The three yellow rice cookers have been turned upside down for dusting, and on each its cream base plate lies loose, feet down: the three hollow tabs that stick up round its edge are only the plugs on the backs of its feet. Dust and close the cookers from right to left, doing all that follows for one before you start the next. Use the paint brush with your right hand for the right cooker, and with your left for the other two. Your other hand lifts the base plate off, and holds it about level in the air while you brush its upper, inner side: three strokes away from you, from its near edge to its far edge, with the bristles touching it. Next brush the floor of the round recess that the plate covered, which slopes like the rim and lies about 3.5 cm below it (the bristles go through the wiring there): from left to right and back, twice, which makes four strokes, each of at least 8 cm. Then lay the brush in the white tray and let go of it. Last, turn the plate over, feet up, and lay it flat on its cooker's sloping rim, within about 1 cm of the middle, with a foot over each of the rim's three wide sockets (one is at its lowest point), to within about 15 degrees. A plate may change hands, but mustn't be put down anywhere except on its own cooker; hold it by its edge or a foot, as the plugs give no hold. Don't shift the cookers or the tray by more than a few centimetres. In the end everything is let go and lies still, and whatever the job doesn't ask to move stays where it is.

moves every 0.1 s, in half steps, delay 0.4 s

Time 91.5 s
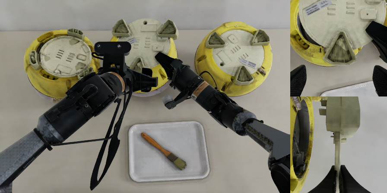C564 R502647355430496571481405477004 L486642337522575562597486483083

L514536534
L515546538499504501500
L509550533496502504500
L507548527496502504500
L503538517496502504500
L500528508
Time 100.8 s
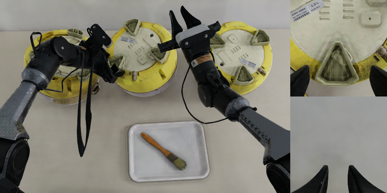C564 R514623374465478591594491534025 L469663359549580536560499420075

L576514403444440488500
L573542406442432492500
L569562410441428496500
L562588415438422505500
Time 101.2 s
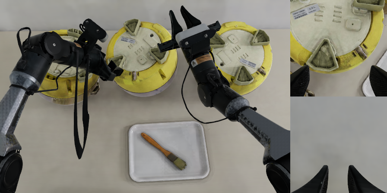C564 R514623374465478591594491534025 L469654353548581534567491426075

L558606422436418509500
L556626426436414515500
L555636427438410519500
L555628424447408523500
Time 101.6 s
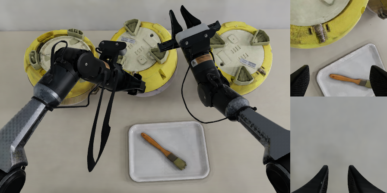C564 R514623374465478591594491534025 L486659335541589520588467466075

L555618422456410523500
L545596428467420524500
L536580437474430522500
L525560448483444520500
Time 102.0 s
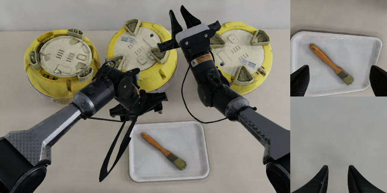C564 R514623374465478591594491534025 L497679321528596502593473523075

L518548458488454517500
L507528476494472511500
L500516492498486507500
L494508500
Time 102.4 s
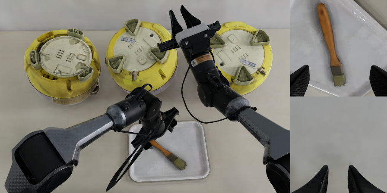C564 R514623374465478591594491534025 L505695308516598491576493565075

L494506503
L494506503
L494506503
L494506503
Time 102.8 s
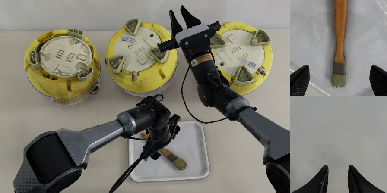C564 R514623374465478591594491534025 L508699304513599489565500576075

L496504501
hold
hold
hold
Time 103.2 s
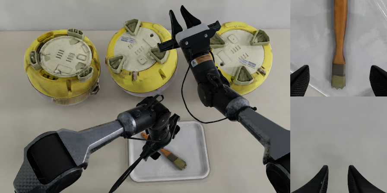C564 R514623374465478591594491534025 L507699304512599490565500576075

hold
L499520501503500503468
L497538503507500507468
L496552504508498511482
L496556504508498511500
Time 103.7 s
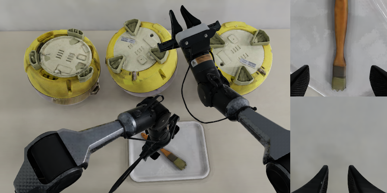C564 R514623374465478591594491534025 L507699304511599490565500576075

L497548506508498509500
L499540504507500507500
L500522503506500506500
L501510501
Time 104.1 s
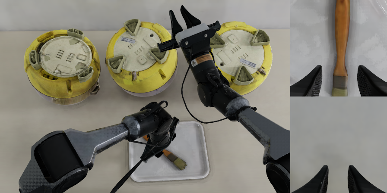C564 R514623374465478591594491534025 L507705304508599493565501576044

hold
hold
L501498501
L501498501
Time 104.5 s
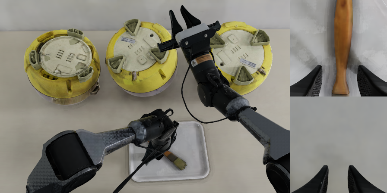C564 R514623374465478591594491534025 L506712305502600497565501576044

L503498503
hold
hold
L501498501
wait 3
L501502501500500497460
L501506501500500497460
L500506500500500500472
L499504499500500500486
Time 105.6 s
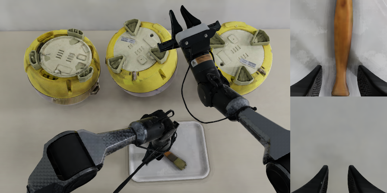C564 R514623374465478591594491534025 L506712305502600498565501576044

L499482499496500496486
L497460497493500493486
L499428496489500486490
L500404497483500480490
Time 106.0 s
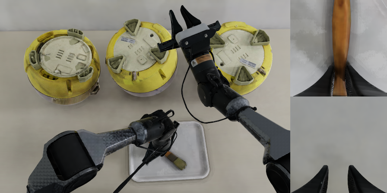C564 R514623374465478591594491534025 L506712305502600498565500576014

R490506504496496507500 L501374499490508470490
R479514510491492514500 L503352500498516463490
R462522512484486524500 L500334500512524458490
R449528511480482531500 L497328497522528454490
R435530508477478536500 L492326494532530452490
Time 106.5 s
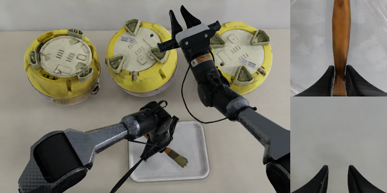C564 R514623374465478591594491534025 L507702305510599493565499576014

R426528505474478539500 L486328489537532452490
R414526495473476543500 L482334481542532454490
R405524486471476545500 L481336477547532454490
R387518467470472549500 L485334479553530451490
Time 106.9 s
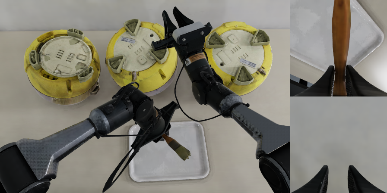C564 R508626377462480590591507540025 L507674307533594499571476566014

R373512453470470552500 L489330480557528447490
R364502432470470552500 L496338484559526448490
R360494416471470551500 L503348489559522451490
R364492403468472550500 L506360497560518456490
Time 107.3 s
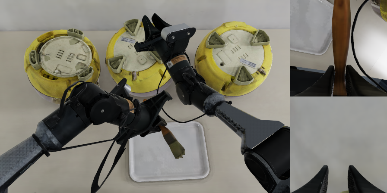C564 R494631376455484588580535548025 L504646304557581512570444543014

R371494396467472552500 L504364504563516461490
R380508394457476553500 L497368511578514469490
R387518392448480556500 L490368513594512476490
R408538414443488556500 L477384511608508490490
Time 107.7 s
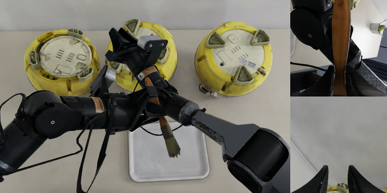C564 R471631364446485582557565550025 L503621302579556524555417511014

R429554435439494552500 L466400508615504503490
R452568463439500546500 L459424504616500516490
R466574480440506542500 L458442499613498524490
R479570490447508535500 L460458497597494525490
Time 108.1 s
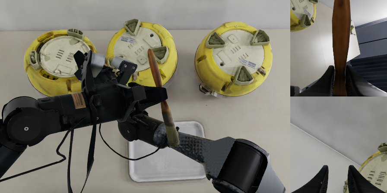C564 R452633348439487579532586539025 L504604303588534533542413476014

R483564494456508529500 L463468497586492525490
R487552493466506522500 L467478498568492521490
R490542496473504518500 L475484497555494519490
R493524496484502510500 L484490498534496512490
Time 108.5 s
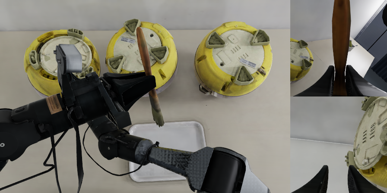C564 R441645340442500581503600502025 L498591304588512545545454423014

R496508496491500506500 L490492501518496504490
R494500494 L493496501508496500490
R494498494 L493496501
R496496493 L494496500
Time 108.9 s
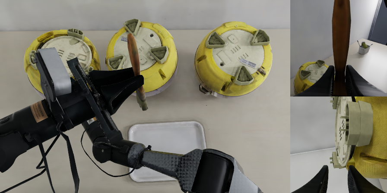C564 R440654339446510583490598482025 L493587304586505550550491414014

R496498493 L496496499
R497498494 L496496499
R499498496
hold
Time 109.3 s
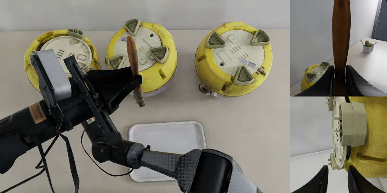C564 R440655340446511584489597480025 L493587304586505551551497414014

hold
hold
R490502515
R478508529
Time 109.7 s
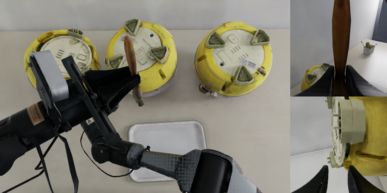C564 R439655339446511583489597480025 L492587304585503552552497415014

R475512535
R480518539
R493516532
R500510523
R505504514
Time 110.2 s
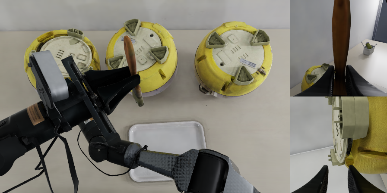C564 R436655340444510582488597480025 L492587304585503552552497415014

R506502511
R506502511
R506502511
R504502510
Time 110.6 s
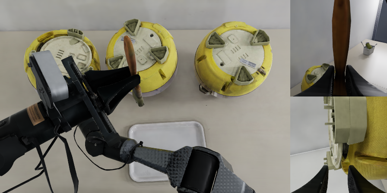C564 R434657343444511582488597479025 L492587304585503552552497415014

R503504506
R501504504
R500502500
hold
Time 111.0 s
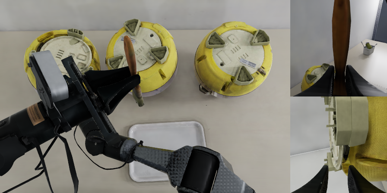C564 R434657343445511583489597480025 L492587304585503552552497415014

hold
hold
R493498513
R484496524
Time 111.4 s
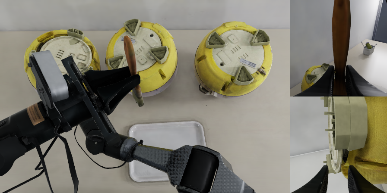C564 R435657344445511583489597480025 L492587304585503552552497415014

R481498532
R483500534
R485502528
R486500522
R490500513
R496500504
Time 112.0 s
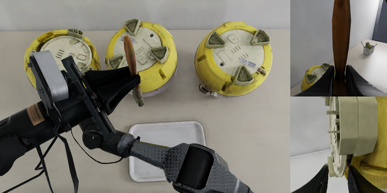C564 R432657348445510583488597480025 L492587304585503552552497415014

hold
hold
hold
R500500500501500499475
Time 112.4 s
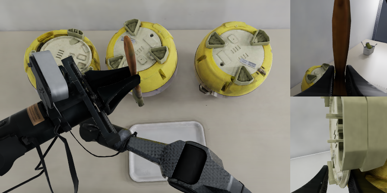C564 R430657351445511583489597480025 L492587304585503552552497415014

R500500500501500499475
R500500500501500499489
R499506499
R499510499
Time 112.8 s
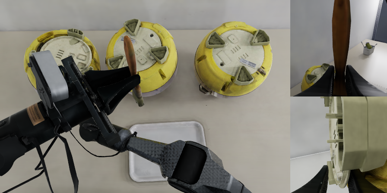C564 R430657351445511583489597480018 L492587304585503552552497415014

R499510499
R499510499
R499510499
R503490500503500506496
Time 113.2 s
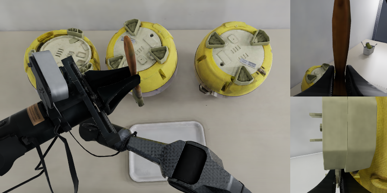C564 R430655352445509583490598482005 L492587304585503552552497415014

R507470502508502509496
R514440500515504513496
R521416502522506514497
R546404478521502507497 L496500501503500503490
R571392456520498497497 L489502503507498504490
R596400435516492490497 L482498504511496506490
R607414421513490487497 L476496504515496507490
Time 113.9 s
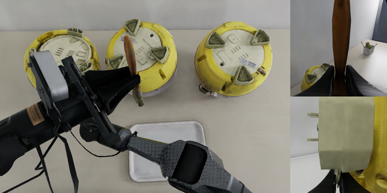C564 R431654352445506584485598484004 L492587304585503552552497415014

R617438411510486485497 L470486507521492507490
R621456407507482485497 L467480509527488507490
R622454398510478487497 L469480508527488507490
R620448394513476490497 L469482511524488507490
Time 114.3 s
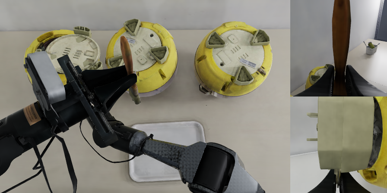C564 R442646345443506582489598485004 L490586305584502554554502416014

R613430393518476496497 L487508501508496506490
R605418392523476500497 L504532493493506501490
R586416402525478506497 L520550483479514498490
R572422410527478507497 L529556475473520498490
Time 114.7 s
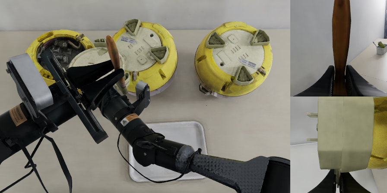C564 R463643329436514575501598483004 L485583306581498558558516420014

R556434429524482507497 L527552471470520498490
R546442441523486506497 L526548469473520498490
R527454462518492504497 L519530476482514498490
R513462479515496504497 L510514485490510498490
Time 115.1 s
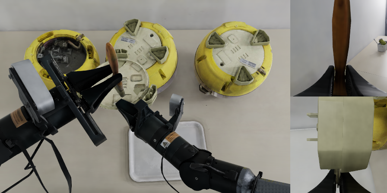C564 R480634313427510567503599488004 L485588305582501557556514418014

R504468490514498503497 L506504492496506499490
R504470493514500503497 L504500493
R504468496514500503497 L503500494
R504468496514500503497 L501502496
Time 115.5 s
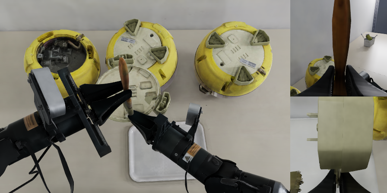C564 R487629305422506562502600493004 L488595302587507550550504413014

R504470499513500504497
R503476500510500504497
R503482500506500503497
R501490501
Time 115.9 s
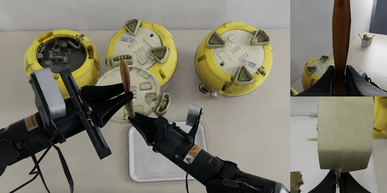C564 R487629304421505561502600495004 L489595301587507548548502412014

R501494501
R500496503
hold
hold
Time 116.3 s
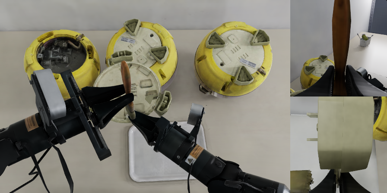C564 R487626303421501561501600500004 L489595300588507547547502412014

hold
hold
hold
hold
L500520503
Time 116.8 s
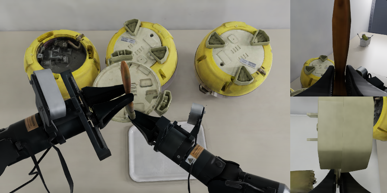C564 R487626304421501561501600500004 L489595300588507547547502412014

L501540504499498501490
L501548504
L500542506
L503528514
R501496501 L505522523
R501494501 L506516555
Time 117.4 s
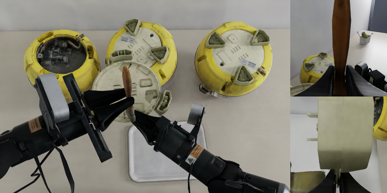C564 R487626303421501561501600499004 L489600300588508547547502412014

R501494501 L509514589497502506490
R500496500 L513510619499504504490
R500496500 L511508632500506503490
L508504629
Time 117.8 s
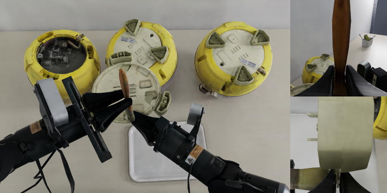C564 R487626303420502561502600498004 L488601302587505549549502413014

L507504622
L506506589
L503506561
L504476530500504500490
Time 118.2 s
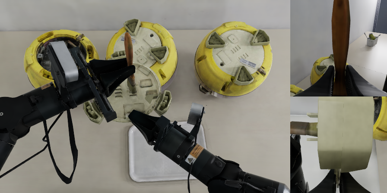C564 R487626304421502561501600499004 L489602319587507549549502413014

L503448514
L498446466
R500506497 L493458424
R500506497 L486480368
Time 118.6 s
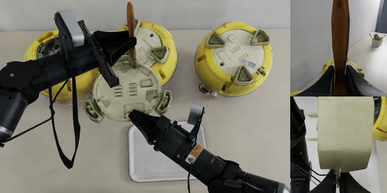C564 R487626304421501562501600499004 L489602337587507549549502413014

R499506499 L484494331
R499508499 L485512341
R499508499 L483520371
R499506499 L490538426
